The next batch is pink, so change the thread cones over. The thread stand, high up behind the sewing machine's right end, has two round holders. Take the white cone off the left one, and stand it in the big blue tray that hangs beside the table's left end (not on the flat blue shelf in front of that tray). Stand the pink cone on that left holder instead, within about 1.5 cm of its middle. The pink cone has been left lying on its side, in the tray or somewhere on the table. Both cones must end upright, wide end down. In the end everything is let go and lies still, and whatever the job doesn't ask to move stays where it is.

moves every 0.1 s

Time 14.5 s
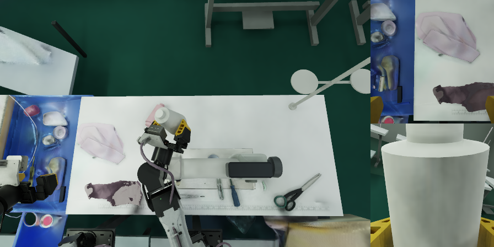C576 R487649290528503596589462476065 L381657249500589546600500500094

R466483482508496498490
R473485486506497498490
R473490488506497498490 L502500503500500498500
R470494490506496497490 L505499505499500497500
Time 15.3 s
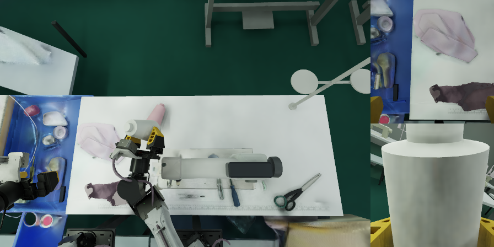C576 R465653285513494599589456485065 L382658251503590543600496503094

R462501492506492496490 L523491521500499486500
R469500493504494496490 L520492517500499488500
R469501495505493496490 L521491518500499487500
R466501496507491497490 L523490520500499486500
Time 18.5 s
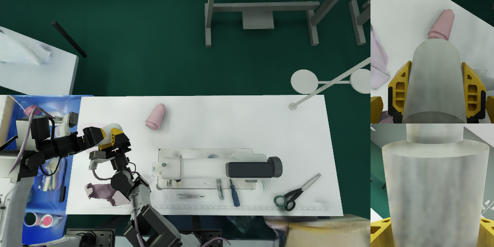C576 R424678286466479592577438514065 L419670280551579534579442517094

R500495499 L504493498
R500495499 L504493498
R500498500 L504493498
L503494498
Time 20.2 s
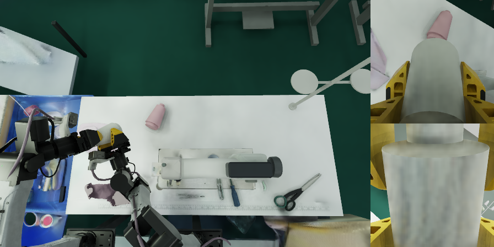C576 R424676286466478592578438513065 L419669279551579535580442516052

hold
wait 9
R500500500500500500530
R500500500500500500530
R500501500500500500524
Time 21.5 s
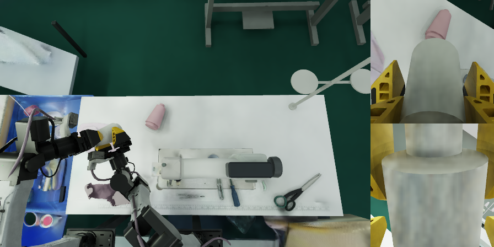C576 R424675286466476591578439513093 L420669279552578535578440517052

R502504500
R502505500
R502505500
R504505495 L498499502
R506504490 L497498504
R512504480497502500500 L490499509501501503490
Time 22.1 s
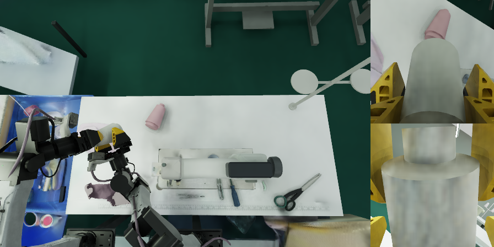C576 R425674285466476591578439513094 L420669279552578535578440517052

R517505473496502500500 L484499513501501504490
R521504481492505502500 L472505513500501507490
R523504492488507503500 L459513511498501510490
R522506500487508504500 L458515508498501512490
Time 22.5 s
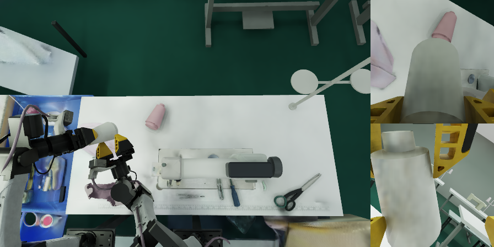C576 R428672279467481593579441516094 L413669281549581533581444516052

R523506506487509506500 L455518506498502514490
R523508511486510506500 L454520504497503514490
R522509514485510506500 L451520503497503514490
R519503513490509507500 L461516504498503512490
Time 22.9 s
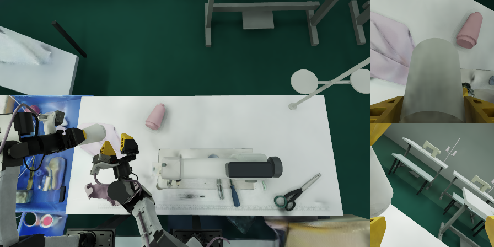C576 R433675280474495596582445519094 L401675281540587529587454517052

R518495515492509509500 L461517503498503512490
R517495516490509509500 L460518502497504512490
R519496517488510509500 L453521501495503513490
R516494514492508510500 L460519501495502511490
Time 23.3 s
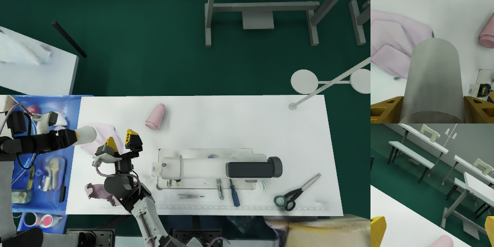C576 R437675284481506598585452519094 L390679281532591526592463516052

R516493514493508511500 L460519501495503511490
R516497514490509509500 L459520501494504511490
R517499516489509509500 L453522501493504512490
R515494513493508510500 L460520501494503511490
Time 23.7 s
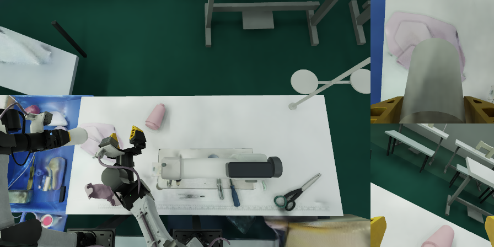C576 R441675288487516598589459519094 L379684281525595521595472515052

R515494513493508510500 L460521500493503510490
R515498513490508509500 L459521500492504510490
R515498515489509510500 L453525500491504511490
R512496512493508510500 L460523499492503510490
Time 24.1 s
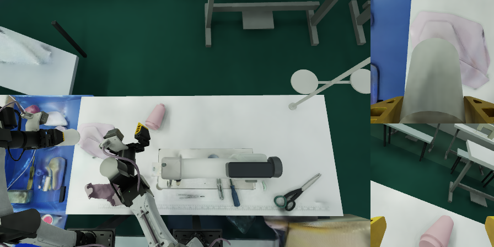C576 R445675291493527596593467516094 L369690282518597515597480513052

R511497512493507510500 L460524498491503509490
R512503512490507509500 L459523498490503509490
R513504515489507510500 L453527499489503510490
R508502513492506509500 L460524498489503509490
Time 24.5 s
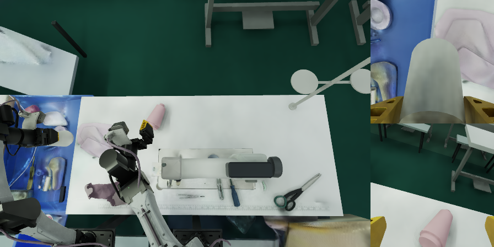C576 R449674293497535593596476513094 L358696283512599508598488512052

R507508513491506509500 L463528497489503508490
R507515513488506508500 L464531499490503508490
R510519516486506508500 L461537499489503508490
R506519514489505506500 L469530495490502506490
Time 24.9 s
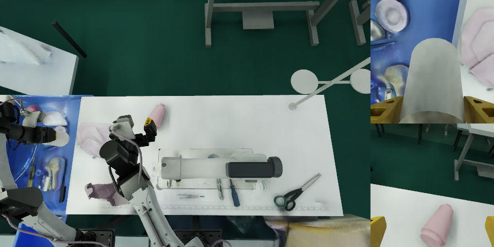C576 R452673296498544590598485509094 L350705285506600501599494510052

R505521513489505507500 L476534495491502505490
R505523512487505507500 L481537497494501505490
R508524515485506508500 L483546498494501504490
R506521513489505507500 L488542491491500502490
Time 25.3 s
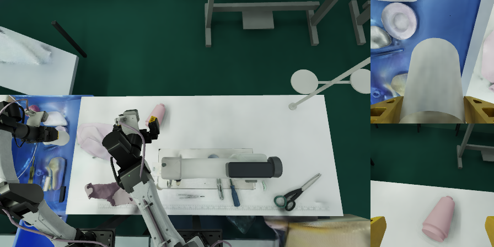C576 R455675298499554584600493506094 L346713287503600500600497508052

R505522513488505508495 L491544489491500501490
R507526513484505508495 L491549492493500502490
R507526514485505508500 L492548491493500501490
R508529516483506511500 L494544487491500501490
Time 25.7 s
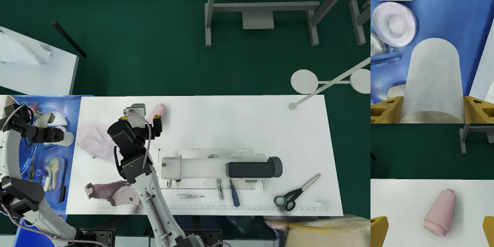C576 R458678301498564577600502501090 L345724288503600499600497508052

R508532514481507512500 L494540488492500501490
R509535516479508515500 L494533489493499501490
R509538515478508516500 L494527488493499501490
R508539514478507517500 L495521488493499501490
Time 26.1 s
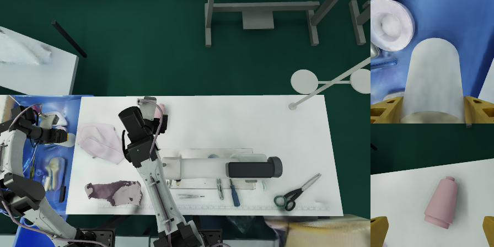C576 R462684304493577563598516491090 L345730288503600498600497508052

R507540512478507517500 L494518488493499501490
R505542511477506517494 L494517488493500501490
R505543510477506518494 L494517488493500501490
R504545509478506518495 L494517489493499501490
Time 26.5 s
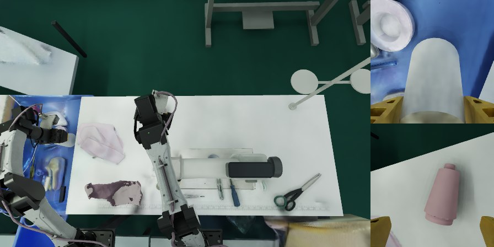C576 R466691308483586548593529479084 L345731288503600498600497508052

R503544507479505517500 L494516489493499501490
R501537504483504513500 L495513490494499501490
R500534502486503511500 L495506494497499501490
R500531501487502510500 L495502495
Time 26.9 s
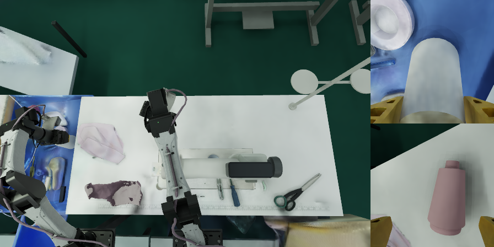C576 R467698309473589537587539471082 L345734286503600495600498508052

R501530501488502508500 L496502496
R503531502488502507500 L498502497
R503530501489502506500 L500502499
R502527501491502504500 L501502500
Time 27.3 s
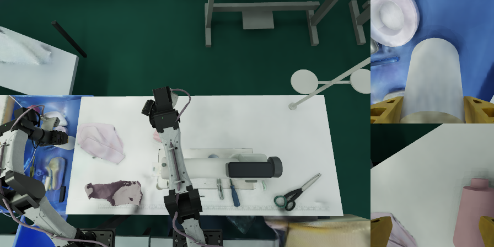C576 R467701310467589532584543466082 L343734285502600494600499509052

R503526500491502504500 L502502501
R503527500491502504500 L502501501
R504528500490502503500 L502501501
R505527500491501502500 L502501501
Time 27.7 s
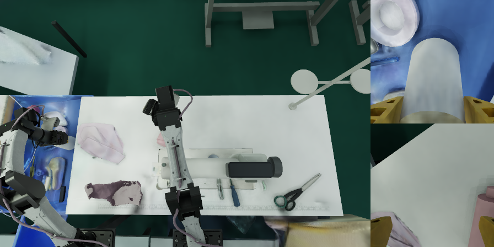C576 R467703310464588529581545464082 L343734285502600493600499509052

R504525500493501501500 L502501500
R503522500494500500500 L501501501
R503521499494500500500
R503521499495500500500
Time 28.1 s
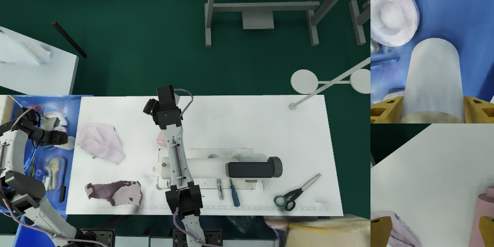C576 R467703310463588528581546463082 L343734285502600493600499509052

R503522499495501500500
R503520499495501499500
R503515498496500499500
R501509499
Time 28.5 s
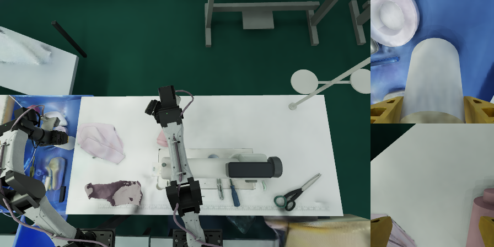C576 R468709310463590524581544461082 L343734285502600493600499509052

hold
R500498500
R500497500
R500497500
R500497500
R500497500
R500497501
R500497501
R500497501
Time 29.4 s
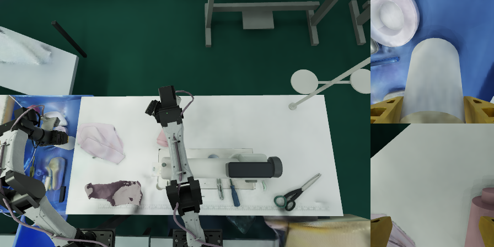C576 R468709310463590524581543460082 L343734285502600493600499509052

hold
hold
hold
R502495497499499498500 L501501499500500500522
R503492493498499495500 L501501499500500500522
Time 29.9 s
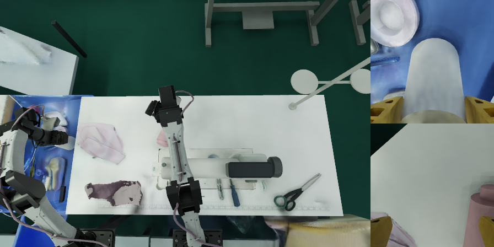C576 R468708309464590522581542460082 L343734285502600493600499509063

R507489487496497490500 L501500498500500500519
R511490481494495484500 L500497499
R513500479494493480505 L500488500
R513513478494491477505 L499480501
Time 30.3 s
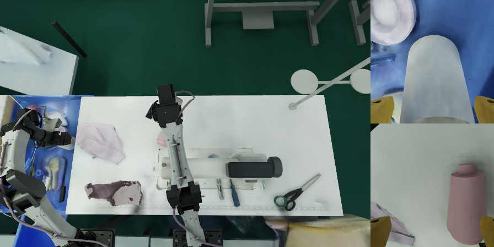C576 R472702301474596513587529459085 L344736284503600491600498509073

R510528478493491479508 L499465500504500501500
R509537481494492481506 L498451502507500502500
R509536484494494485500 L496447506509501503500
R507534487496496488500 L494438509511501504500
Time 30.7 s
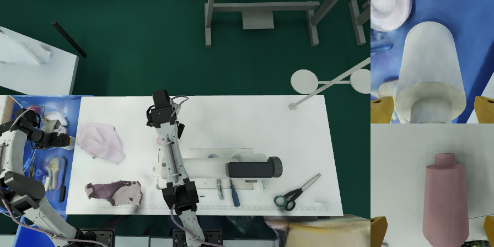C576 R475711296488599504592512464092 L345731282504599488600497509073

R503529493499497492500 L494438509512500504500
R502528491498497493500 L494442508511500503500
R501518492499497494500 L494450507510500503500
R500515494500497496500 L495458507510500502500
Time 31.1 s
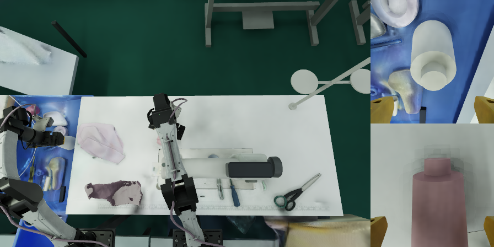C576 R475720295492600503593508465092 L344721282503600492600498508073

R499515495500498496500 L497463506509500502500
R499515493499498497500 L497464506509500502500
R499513494499498497500 L497463507509500502500
R498513494499498497500 L497463507509500502500
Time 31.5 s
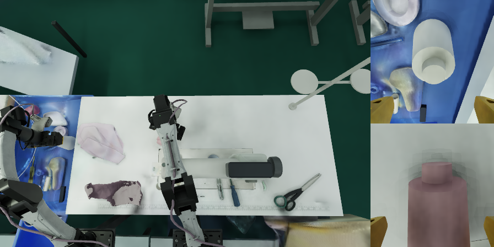C576 R475723295492600503593508465092 L344719282503600492600498508073

R498513494499498497500 L497464507509500502500
R498515493499498497500 L497467506509500502500
R499516493499498497500 L497469506509500502500
R499514492498498497500 L497470506509500502500
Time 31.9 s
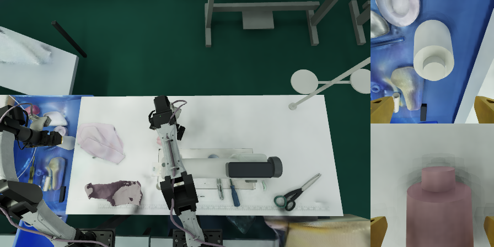C576 R475725296492600504593509465092 L344718282503600493600498508073

R499510492498498496500 L498470505508500502500
R499509493498498497500 L498471504507500501500
R499509493499498497500 L498475505507500501500
R499509493499498497500 L498484504505500501500
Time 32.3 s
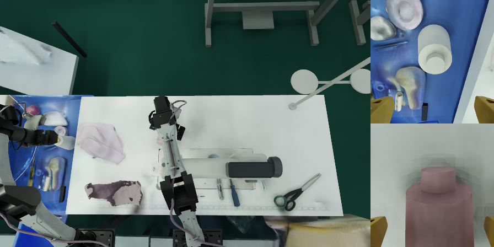C576 R475726295493600504593508465092 L343711283502600499600498508073

R499508493498498497500 L500494502
R499504495499499497500
R499502497 L501503500
R501502498 L500503500
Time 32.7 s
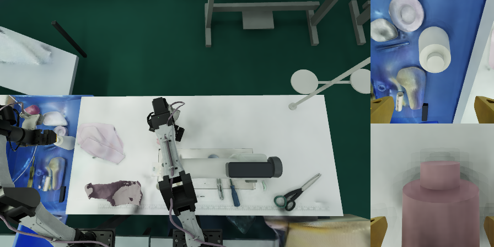C576 R474727294495600503594506467092 L343710284502600500600498508073

R501501499 L500503500
L501503500
L500503500
L500503500
L501503500
L500503500
L500503500
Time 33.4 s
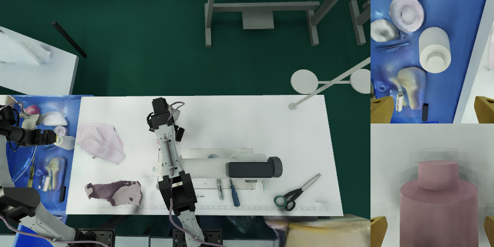C576 R475728294495600503594505467092 L343710284501600501600499508073

R500500499500500500460 L500503500
R500500499500500500460 L500503500
R500499500500500500460 L500503500
R499499501500500501460 L500503500
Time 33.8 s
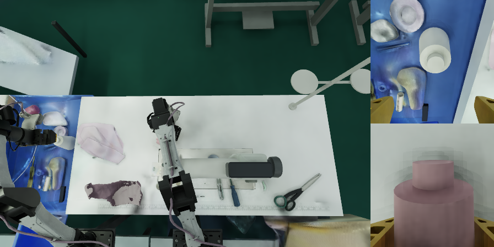C576 R475728294496600502594505467060 L343710284501600501600499508073

R499499501500500501460 L500504500
R499498501500500501460 L500504500
L500504499
L500503499
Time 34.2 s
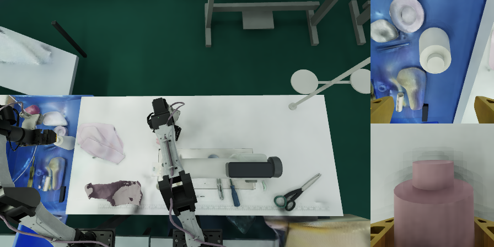C576 R475728294496600502594505467060 L343710284501600501600499508073

R499499501 L501502499
R500499502 L501502499
R500499501
hold
R500499502 L501501498
hold
R500499502
R499499502
R499499502
R499499501
R500499501
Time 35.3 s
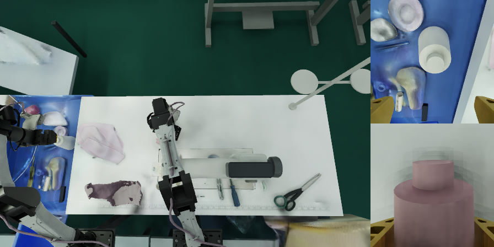C576 R475728294496600502594505467060 L343711284502600500600498508073

hold
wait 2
R500493501
R500487501
R502472502502500499490
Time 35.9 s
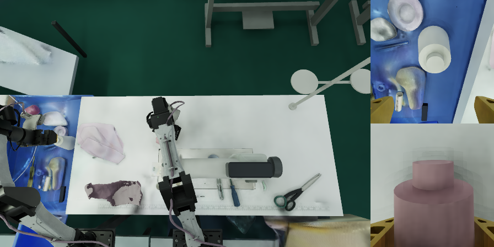C576 R475725294496600502594505467060 L343711283502600500600498508073

R504461503503500499490
R513448506509501497490
R520439511515501495490
R533430512519502492490
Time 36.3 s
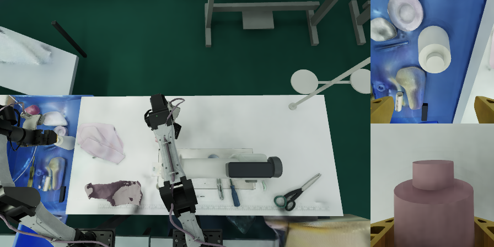C576 R477715295498600505594504467060 L343711283502600500600498508073

R543418516524503490490
R536433514521502492490
R539436512521502490490
R542438513522502489490
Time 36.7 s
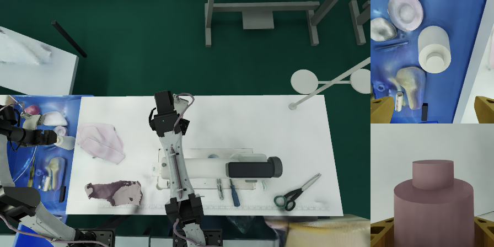C576 R486697299505597525594504465060 L343711283502600500600498508073

R550436512523503487490
R558432510524504485490
R562434509524504484490
R563438508523504483490
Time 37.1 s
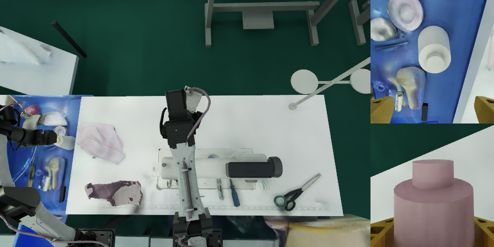C576 R502678306516586549593504463060 L343711283502600500600498508073

R564443506521504483490
R565446505520504483490
R566448505520504484490
R566449504520504484490
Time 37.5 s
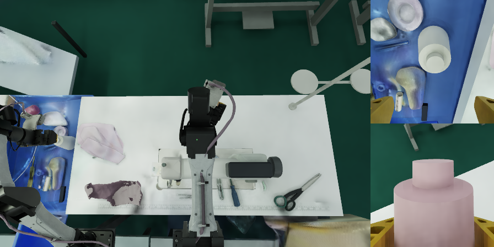C576 R521663312528569567591502459060 L343711283502600500600498508073

R558456501517504485490
R550463498514503487490
R543468497513503488490
R531475495509502491490
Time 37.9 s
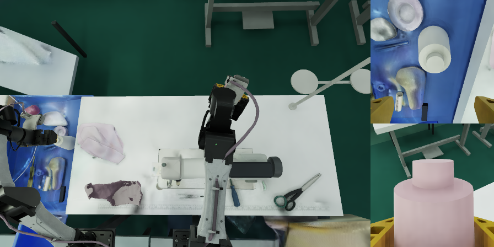C576 R538654315538553576590499456060 L343711283502600500600498508073

R530475495509502492490
R533471497511501492490
R539468499514502492490
R531476496510502493490
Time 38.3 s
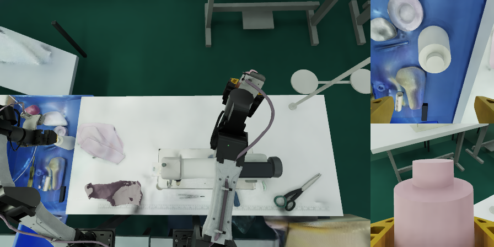C576 R549648317543541580589498454060 L343711283502600500600498508073

R530479496509502493490
R531480499510501493490
R537478502512501493490
R531488500508501495490
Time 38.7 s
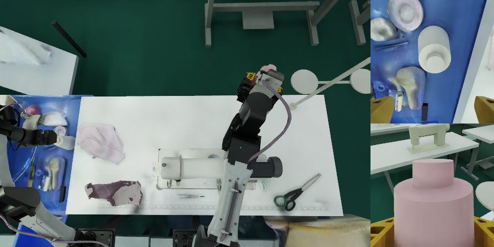C576 R560639318547526584587498451060 L343711283502600500600498508073

R532496504506501495490
R533500509507501495490
R538499512508501494490
R532499508506501495490
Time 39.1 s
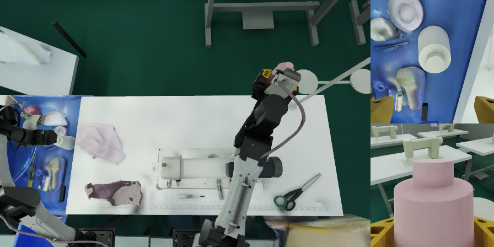C576 R571640320550518585586498449060 L343711283502600500600498508073

R533492507507501495490
R534481508511501493490
R539475509514501492490
R531481504510501494490
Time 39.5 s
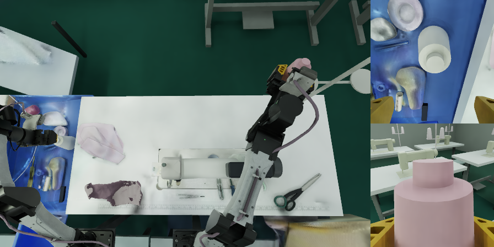C576 R583638323552507585585498448060 L343711283502600500600498508073

R532488505509501495490
R532489507510501494490
R534488508511501494490
R527491504508501495490
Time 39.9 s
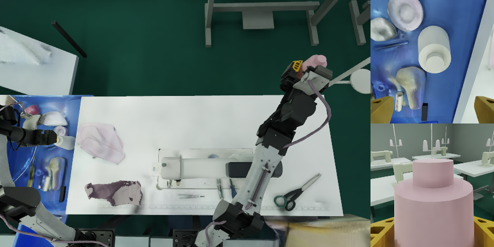C576 R594637326554497584584499446060 L343711283502600500600498508073

R522495502507501496490
R516495502507500496490
R514495502507500496490
R513496501505500497490
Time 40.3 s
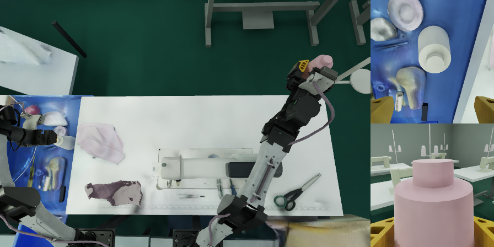C576 R599639328554492584584499446060 L343711283502600500600498508073

R510498499504501498490
R506497498504501498490
R504496497504501498490
R504501497
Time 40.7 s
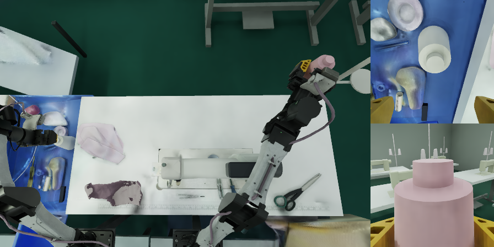C576 R601639328554489584584499446060 L343711283502600500600498508073

R504505498
R505509498
R505513499
R505513498
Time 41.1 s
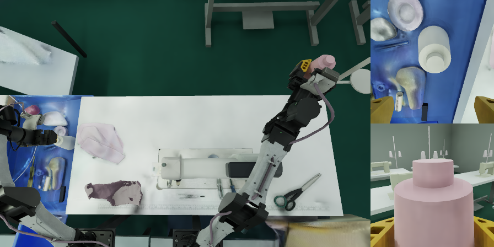C576 R601639328554488583584499446060 L343711283502600500600498508073

R505512498
R505510498
R505507498
R505507498
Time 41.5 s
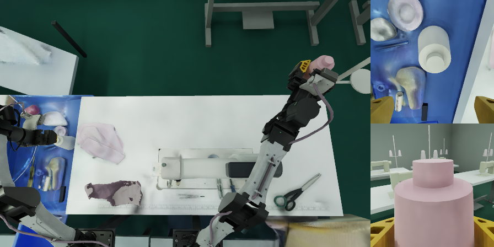C576 R601640328554488583584499446060 L343711283502600500600498508073

R505507498
R504507498
R502505499
R501502499
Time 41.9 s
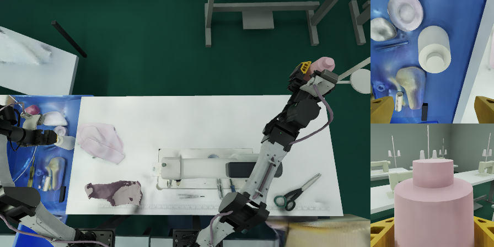C576 R602641327554488583584499445060 L343711283502600500600498508073

R500502500
R500502500
R500502500
R500502500
R500502500
R500502500
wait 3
R500501500499500500535
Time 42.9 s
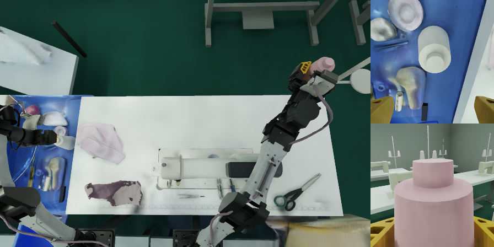C576 R602641327554488583584499445063 L343711283502600500600498508073

R500502500499500500535
R500501500499500500527
hold
R500497500
